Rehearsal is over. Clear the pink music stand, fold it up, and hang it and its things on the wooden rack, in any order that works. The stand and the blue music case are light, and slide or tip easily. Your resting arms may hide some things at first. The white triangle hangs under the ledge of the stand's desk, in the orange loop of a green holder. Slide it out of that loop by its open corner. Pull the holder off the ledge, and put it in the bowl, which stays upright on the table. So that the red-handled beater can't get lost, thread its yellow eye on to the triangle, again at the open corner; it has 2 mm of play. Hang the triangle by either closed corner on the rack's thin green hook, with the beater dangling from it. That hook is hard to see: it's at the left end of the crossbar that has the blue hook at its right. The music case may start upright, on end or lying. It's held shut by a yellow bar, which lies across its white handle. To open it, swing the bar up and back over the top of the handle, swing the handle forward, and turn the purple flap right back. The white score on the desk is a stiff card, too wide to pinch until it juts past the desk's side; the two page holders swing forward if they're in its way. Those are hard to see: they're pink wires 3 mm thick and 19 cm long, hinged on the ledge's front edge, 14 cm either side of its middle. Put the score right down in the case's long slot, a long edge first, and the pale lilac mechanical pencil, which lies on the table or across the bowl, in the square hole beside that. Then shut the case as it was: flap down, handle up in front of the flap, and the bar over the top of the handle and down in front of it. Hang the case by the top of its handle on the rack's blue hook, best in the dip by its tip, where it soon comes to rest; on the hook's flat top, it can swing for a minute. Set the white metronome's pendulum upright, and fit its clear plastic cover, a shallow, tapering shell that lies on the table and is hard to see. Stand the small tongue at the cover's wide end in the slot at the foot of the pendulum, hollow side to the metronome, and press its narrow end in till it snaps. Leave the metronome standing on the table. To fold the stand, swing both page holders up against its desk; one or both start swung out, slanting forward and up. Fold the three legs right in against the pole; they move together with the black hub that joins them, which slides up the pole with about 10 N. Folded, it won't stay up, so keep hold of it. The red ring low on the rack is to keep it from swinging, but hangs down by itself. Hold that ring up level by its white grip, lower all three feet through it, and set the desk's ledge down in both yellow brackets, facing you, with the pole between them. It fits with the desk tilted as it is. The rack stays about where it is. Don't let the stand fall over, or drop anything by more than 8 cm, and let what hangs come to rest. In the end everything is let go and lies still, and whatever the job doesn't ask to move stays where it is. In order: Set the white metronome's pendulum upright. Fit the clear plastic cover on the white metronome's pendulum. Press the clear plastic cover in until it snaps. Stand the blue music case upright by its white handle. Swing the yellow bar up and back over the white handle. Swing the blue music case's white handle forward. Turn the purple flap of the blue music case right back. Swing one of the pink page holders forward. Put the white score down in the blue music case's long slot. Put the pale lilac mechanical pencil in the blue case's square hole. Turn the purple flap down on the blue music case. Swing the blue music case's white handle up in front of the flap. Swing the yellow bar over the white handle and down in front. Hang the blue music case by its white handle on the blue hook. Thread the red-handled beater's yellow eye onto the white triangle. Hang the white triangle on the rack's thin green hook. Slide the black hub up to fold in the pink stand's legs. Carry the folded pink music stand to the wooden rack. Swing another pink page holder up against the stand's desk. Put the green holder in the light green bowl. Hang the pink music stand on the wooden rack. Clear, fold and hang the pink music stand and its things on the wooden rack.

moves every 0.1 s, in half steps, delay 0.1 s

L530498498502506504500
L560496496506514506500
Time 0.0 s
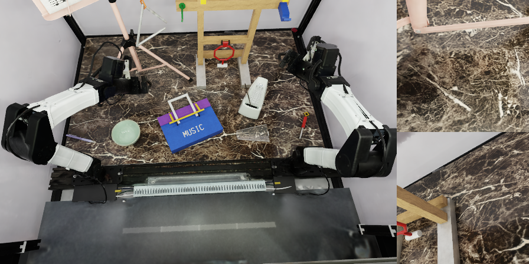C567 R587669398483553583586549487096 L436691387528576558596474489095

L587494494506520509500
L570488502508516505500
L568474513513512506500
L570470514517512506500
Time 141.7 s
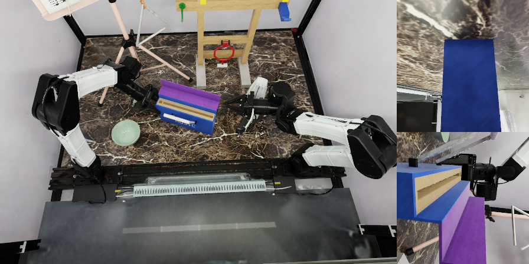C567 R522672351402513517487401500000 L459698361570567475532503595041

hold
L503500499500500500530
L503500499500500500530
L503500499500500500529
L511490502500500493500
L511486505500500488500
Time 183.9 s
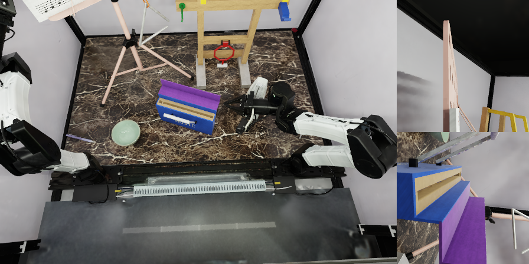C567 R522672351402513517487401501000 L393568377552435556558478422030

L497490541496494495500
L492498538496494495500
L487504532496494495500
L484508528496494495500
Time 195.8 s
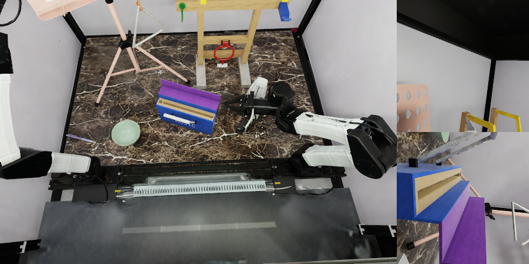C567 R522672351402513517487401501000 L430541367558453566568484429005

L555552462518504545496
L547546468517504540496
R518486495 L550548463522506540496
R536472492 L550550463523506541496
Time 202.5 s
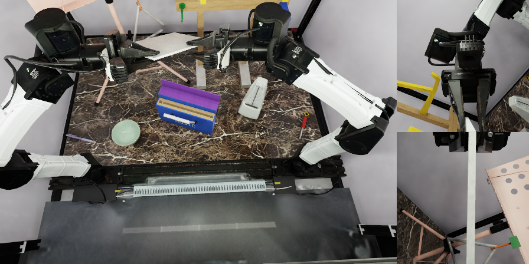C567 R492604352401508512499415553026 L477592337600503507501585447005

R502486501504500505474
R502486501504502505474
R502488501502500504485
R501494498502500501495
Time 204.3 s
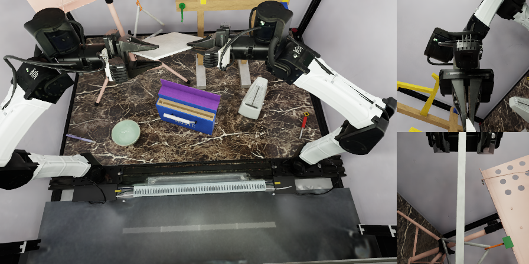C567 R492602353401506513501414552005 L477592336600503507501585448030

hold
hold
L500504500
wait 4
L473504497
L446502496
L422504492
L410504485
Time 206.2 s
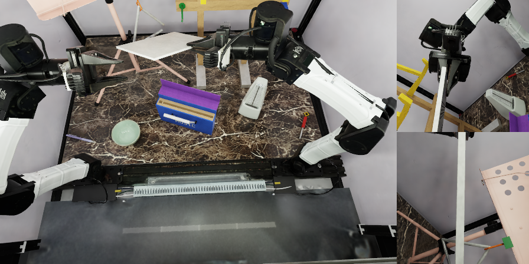C567 R492602353401506513501414551005 L457598331600506507501573432030

R498524496471504493495 L487564501432500506500
R498536496457508489495 L487566506432498506500
R498546496447510482495 L488568507432498506500
R499554497441512481495 L488566507432496506500
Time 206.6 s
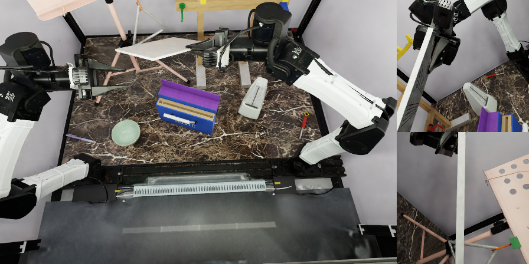C567 R491604351401508512500419559005 L455606332599510508501553415030

R501554498439514480495 L488564507433496504500
R500554500439516480495 L488564507431494503500
R500556500439518480495 L487564509431494503500
R499558502439520480495 L489562510434492503500
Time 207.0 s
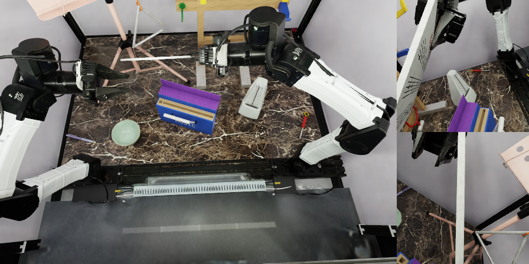C567 R491609349403518514499436577005 L453615335598515509505528404030

R498566503439522477495 L489562510434492503500
R498568503439522477495 L489564510434492503500
R498570503440524475495 L489562510434490503500
R498574503440524475495 L490562512432490502500
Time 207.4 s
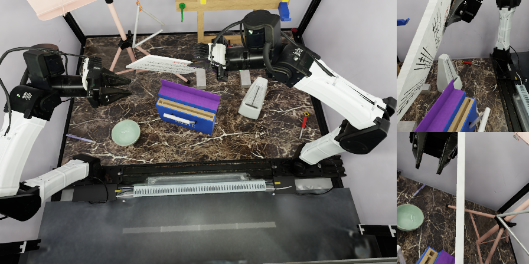C567 R492614348405529516502456590005 L452623338597519511511503401030

R498574503441526474495 L491562513432490502500
R501576503442528475495 L490562515432488502500
R502576504444530473495 L490560515432488502500
R505580503446532472495 L491560513432486502500
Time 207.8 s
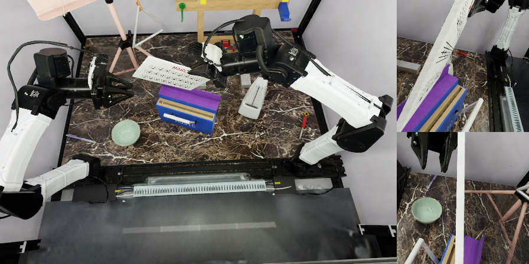C567 R492621347410541517508478597005 L451632341596524512518477404030

R505580503447534471495 L492560516434484503500
R508586505452536467495 L492562516434484503500
R511590505456536465495 L490562520436482504500
R517598511472534458495 L490562520436480504500
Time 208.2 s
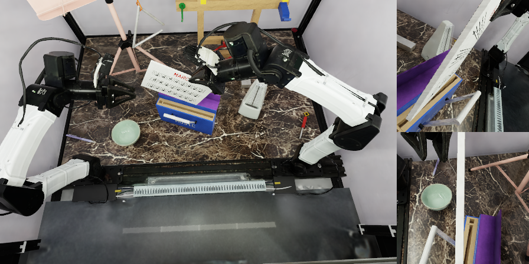C567 R492629346418554518520497598005 L450639344595528512524453415030

R524604515487530451495 L490564520436480504500
R521582516493522460495 L488564518436478504500
R517558514495516471495 L487562520437478505500
R514534511496512483495 L485564519436476506500
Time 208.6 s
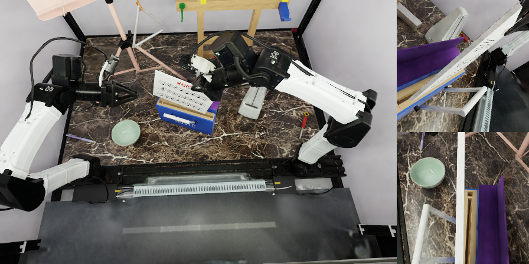C567 R494640346430568522530500595005 L449647347593534513533434432030

R511520509498508489495 L486564517436476506500
R507516507497506491495 L486564515439476506500
R504516505497504491495 L487558513445478505500
R502516504495504492495 L488550511453480503500
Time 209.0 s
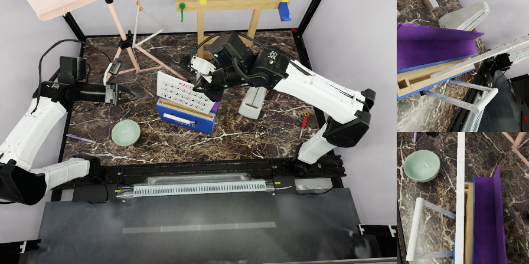C567 R495641347433570524532499595005 L448655350591540513541421454030

R501516503497502493495 L490536505466486502500
R502514501 L491530503470488502500
R502506501 L491526503475490503500
L491528503473490502500
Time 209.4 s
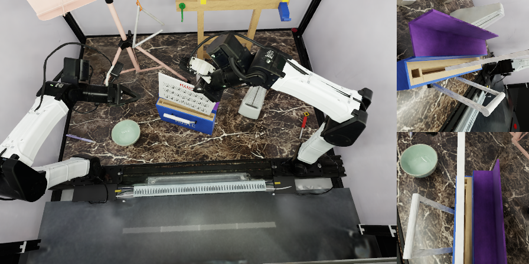C567 R495643348436573524534499594005 L447659351589543514545417469030

L491530503473490502500
L492530502473490502500
L493530500473490502500
L492526497478492500500
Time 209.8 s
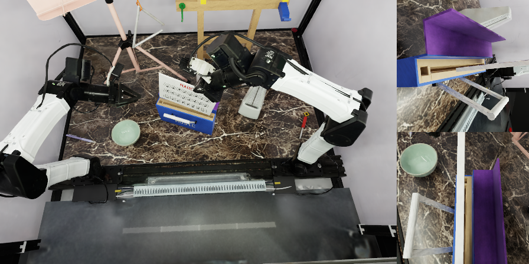C567 R495644348436573524534499594005 L446662353588546514547415477030

L493520496483494501500
L495516497487496499500
L495512497489498498500
L495510497491498499500
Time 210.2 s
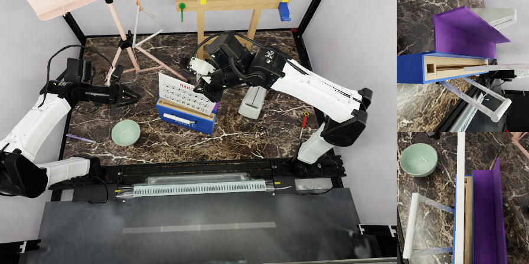C567 R495644348436573524534499594005 L446663353587547514549414482030

L495510497491498499500
L496510495491500499500
L499508494494500498500
L500504493
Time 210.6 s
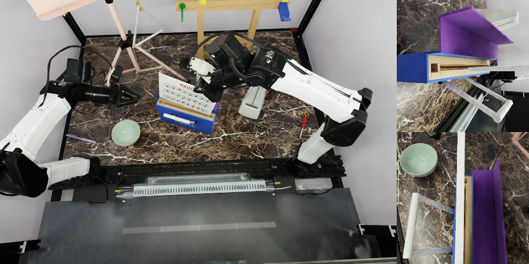C567 R495644348436573524534499594005 L445664353587547514549414485030

L502500494
L502494497
L502492497
L502492497
L501492498
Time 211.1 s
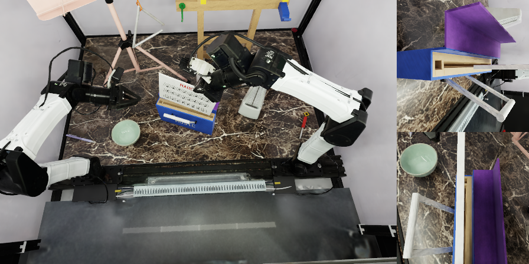C567 R495644348436573524534499594005 L445666352587548513549414486030

L501494498
L501494498
L500494500
L500496500
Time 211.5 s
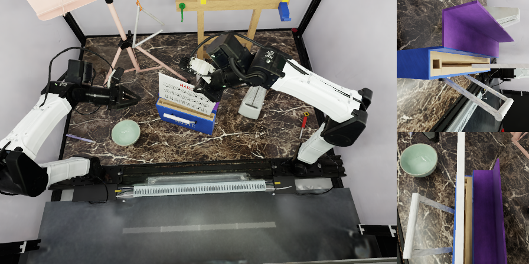C567 R495643348436573524534499594005 L445665352587547512548414486030

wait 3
R500504500
R502510501502502501495
R502510501
R503508499
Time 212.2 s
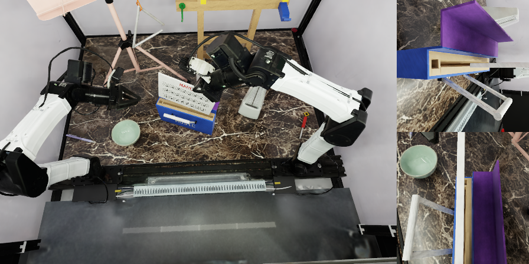C567 R495644348435573524534499594005 L445665352588547512548414486030

R504494500
R504488500
R506490499
R506490499
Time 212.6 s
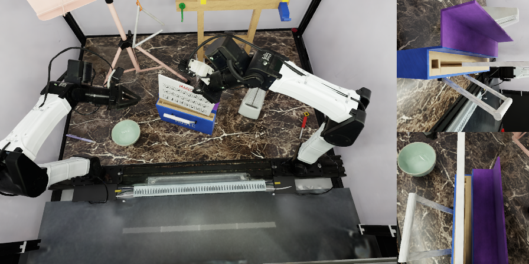C567 R494646348436573524534499594005 L445665352588547512548414486030

R507492497
R507492497
R504496498
hold
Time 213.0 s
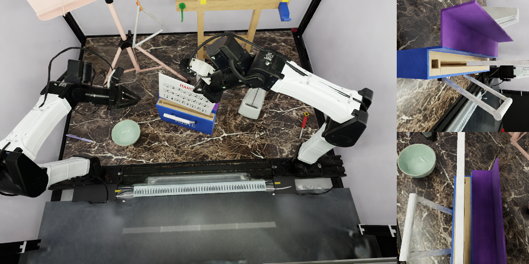C567 R495644348435572525534499594005 L445665352588547512548414486030

hold
R500506500
R498504499
hold
hold
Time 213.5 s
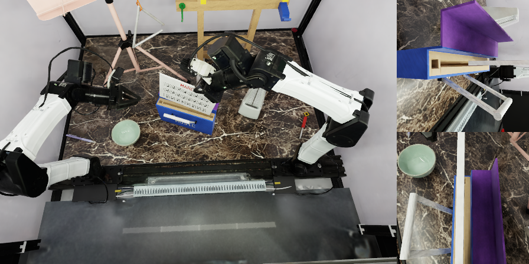C567 R495644348435572525534499594005 L445665352588547512548414486030

hold
R498508499
R498516499
R497522501
R500522500
R500514500
R499510502
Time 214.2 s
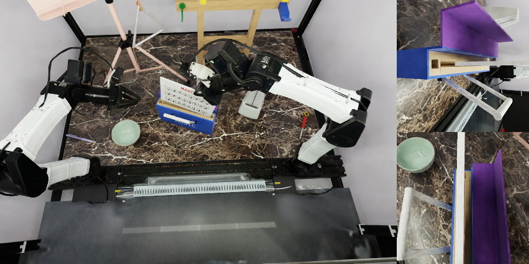C567 R495649348437574524534499594005 L445665352588547512548414486030

hold
R499492502
R506488499
R512488496
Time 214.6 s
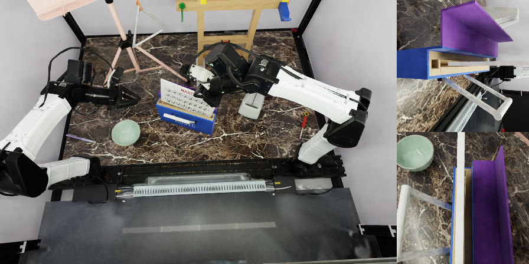C567 R495651348436573524534499594005 L445665352588547512548414486030

R520492494
R522492492
R517492496
R508492498
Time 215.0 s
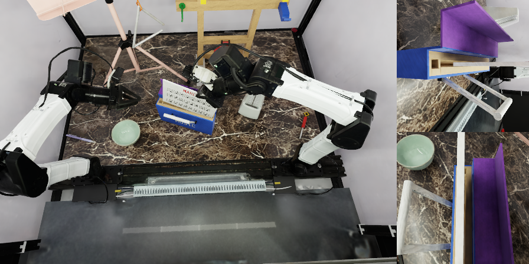C567 R497651347436573525534499594005 L445665352588547512548414486030

R501500503499500494495
R495506504497500491496
R490510505495500485495
R486514507493500481496
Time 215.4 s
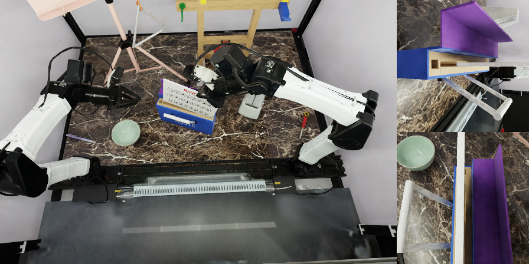C567 R497650347436573525534499594005 L445665352588547512548414486030

R487520506492500478495
R489524502492500478495
R496520500493500481495
R496520500493500481495
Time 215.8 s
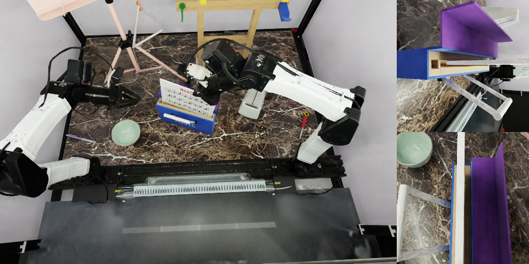C567 R494651349441577523535499594005 L445665352588547512548414486030

R496518500494500480495
R496516500495500482495
R501516498495500485496
R507516497496500488495
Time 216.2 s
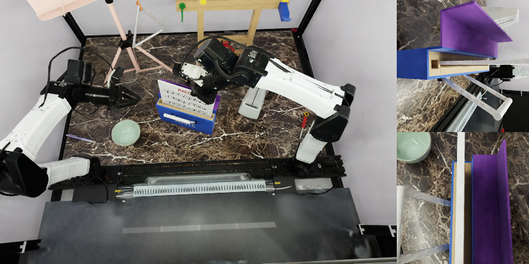C567 R493652349445580522534499594005 L445665352588547512548414486030

R508516495497500491495
R508516495497500491495
R508516495497500491495
R508516495497500491495
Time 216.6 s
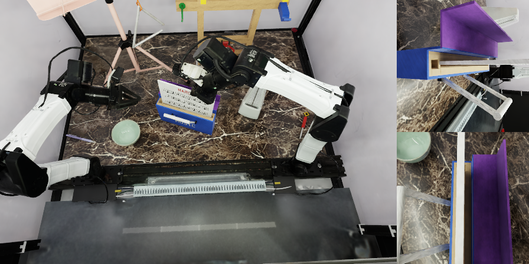C567 R493652349445581521535499594005 L445665352588547512548414486030

R508516495497500491495
R508516495498500492495
R508516495498500492495
R508516495497500493495
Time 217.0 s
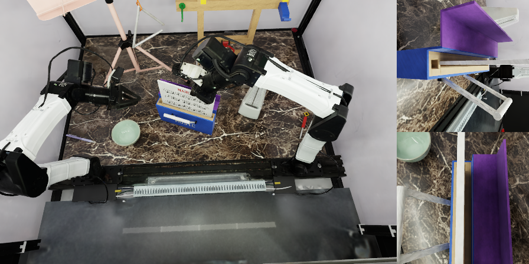C567 R493651349446581521534498594005 L445665352588547512548414486030

R507516497497500493495
R506514499497500493495
R506514499
R504514498
R504512498
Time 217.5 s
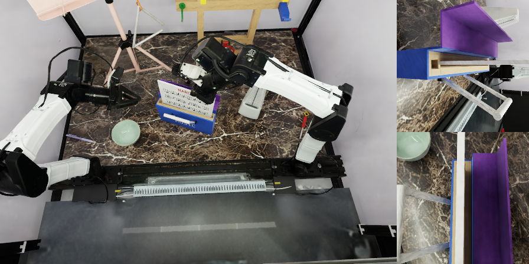C567 R493652349446582521534498594005 L445665352588547512548414486030

R503510499
R503508499
R500506500
R499504502
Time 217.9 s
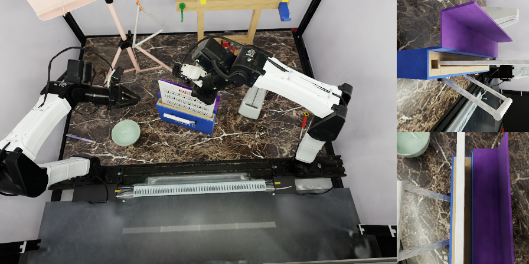C567 R493652349448583521535498594005 L445665352588547513548414486030

R497504501
R496502502
R494500501
R494500501
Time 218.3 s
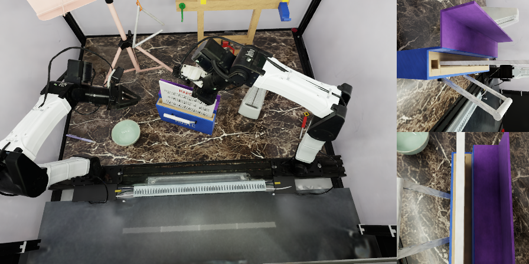C567 R494653349449583521535498594005 L445665352588547513548414486030

R494492501
R494486501
R497484501
R502486497500498500495
R508488495499498497496
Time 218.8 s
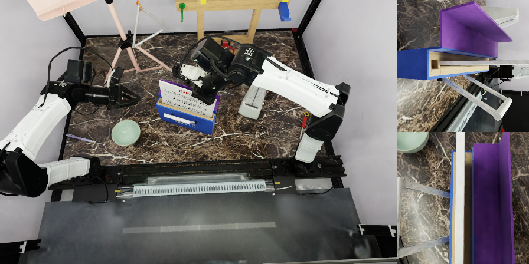C567 R494653349450584520535498594005 L445665352588547513548414486030

R508486495499498497495
R508486495
R509488494
R509488494
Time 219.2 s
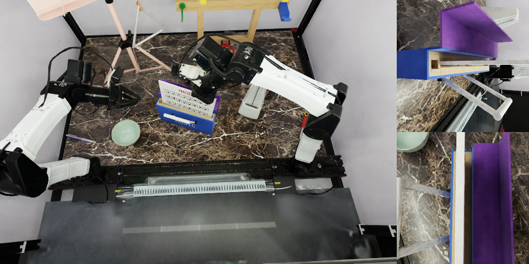C567 R494653349451585520535498594005 L445665352588547513548414486030

R508488495
R508488495
R508488495
R508488495
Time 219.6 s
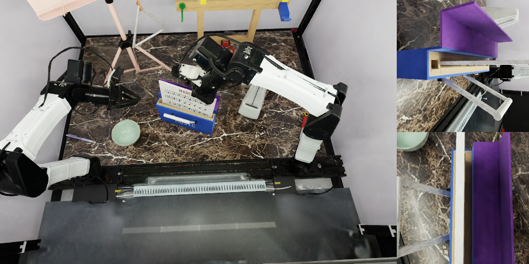C567 R494653349451585519535498594005 L445665352588547513548414486030

R505486496
R501484498
R491478503503500509495
R487476506505500510495
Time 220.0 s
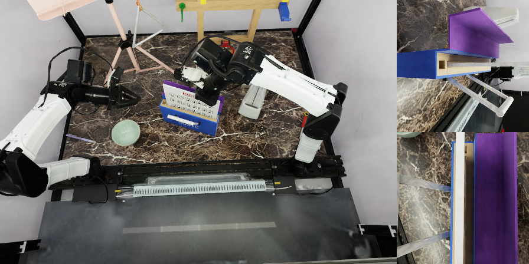C567 R497655347456588517534499594005 L445665352588547513548414486030

R487476506505500510495
R487476506505500510495
R487478506505500510495
R488482504503500509495
R488482504503500509495
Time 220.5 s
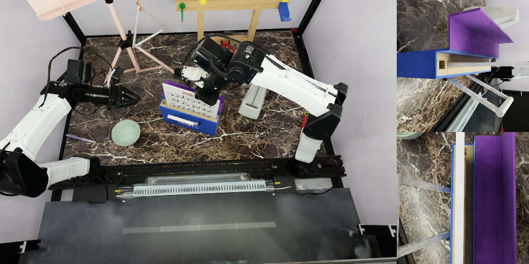C567 R497654347455588517534499594005 L445665352588547513548414486030

R488484504503500509495
R488484504503500509495
R488484504503500509495
R491484503505500508495
R493488503503500507495
R497490501
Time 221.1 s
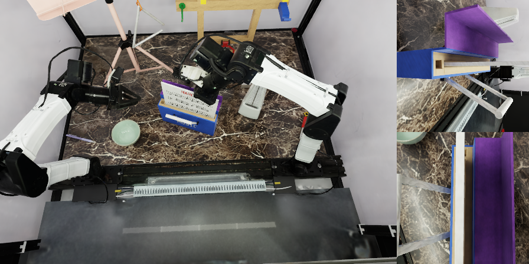C567 R495653348453587518534499594005 L445665352588547513548414486030

R500492500
R507500497
R510508495497500493495
R510512495495500492495
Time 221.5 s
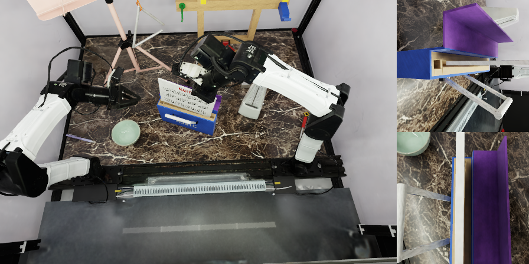C567 R494650349449584520534498594005 L445665352588547513548414486030

R510514495495500492495
R510514495495500492495
R509516497497500493495
R507514497497500493495
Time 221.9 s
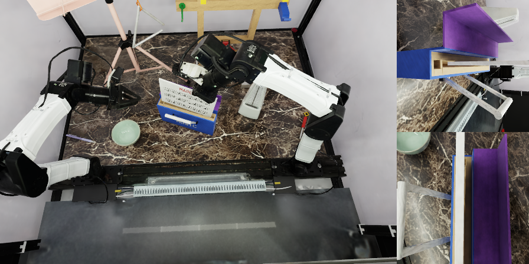C567 R494650348450584520534498594005 L445665352588547513548414486030

R504512500
R503510499
R500508500
R499506502
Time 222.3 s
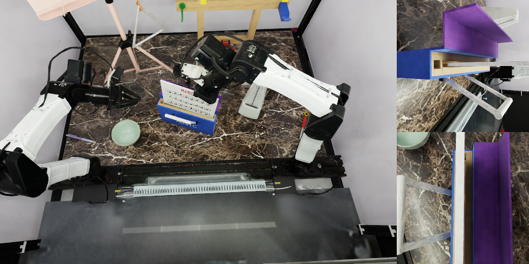C567 R495651348452585519534498594005 L445665352588547513548414486030

R496506502
R496506502
R496508502
R493510503499500494495
R492512502500500493495
R491512503498500492495
R493512500499500490495
R496508500499500490495
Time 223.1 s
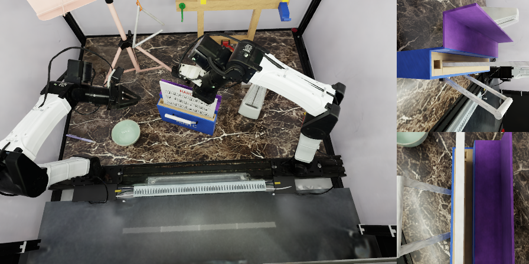C567 R494652348454587518534498594005 L445665352588547513548414486030

R497510498498500492495
R498512499499500494495
R498512499
R498512499
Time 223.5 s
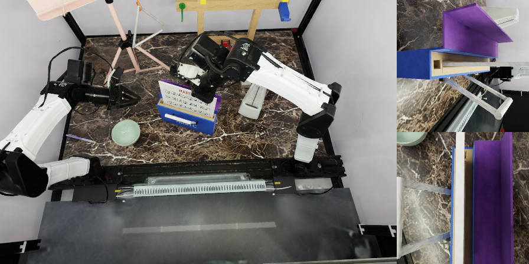C567 R494652348455587518534498594005 L445665352588547513548414486030

R498512499
R500512500
R500512500
R498512499
R498512499
R500512500
R500510500
R500510500
R500510500
R500510500
R501510498
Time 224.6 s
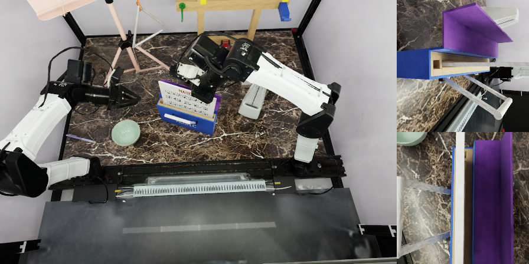C567 R494652348455587519534497594005 L445665352588547513548414486030

R501510498
R500516500
R500522500
R500524500
R500530500
R497526501
R500506500
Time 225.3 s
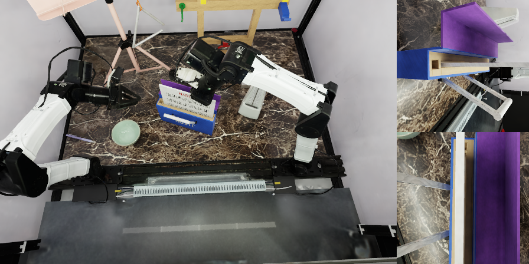C567 R493657348458589517534498594005 L445665352588547513548414486030

R503496499
R503492499503500507495
R502490501503500507495
R502486501503500507495
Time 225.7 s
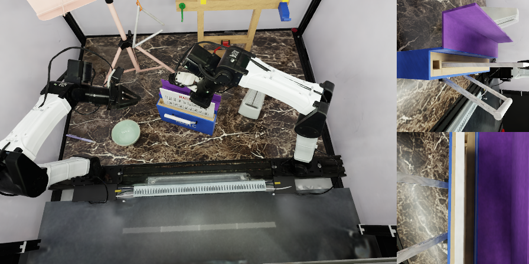C567 R493661348460590516534498594005 L445665352588547513548414486030

R502488501505500508495
R502490501505500508495
R502486501505500508495
R503474499503500509495
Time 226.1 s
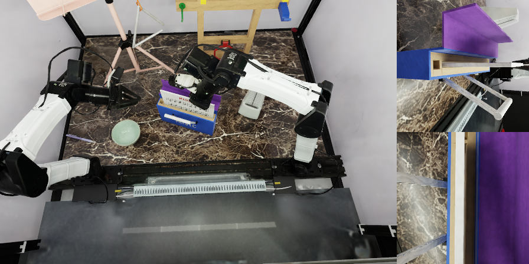C567 R493664349461591516534498594005 L445665352588547513548414486030

R504470500503500509495
R504468500505500510495
R503468499505500510495
R503470499503500509495
R503468499503500509495
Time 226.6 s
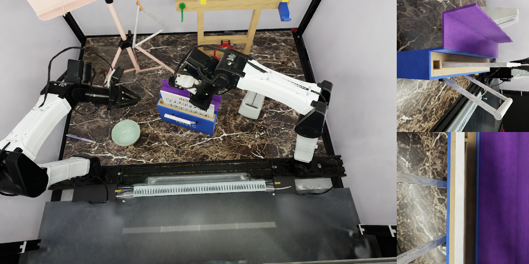C567 R493665349461591516534498594005 L445665352588547513548414486030

R503470499503500509495
R502480501503500507495
R499492502
R496504502
